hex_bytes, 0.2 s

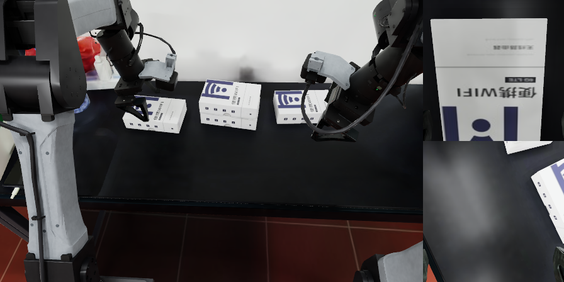R 200 398 380, -36 90 23, 44 -6 89, 97. L -165 485 524, 24 97 -3, -17 1 -99, 98. Camera 548, -3 77 63, 100 3 0

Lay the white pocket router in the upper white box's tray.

80080080080080080000B7E48AF6AB7FD7FD7F2007
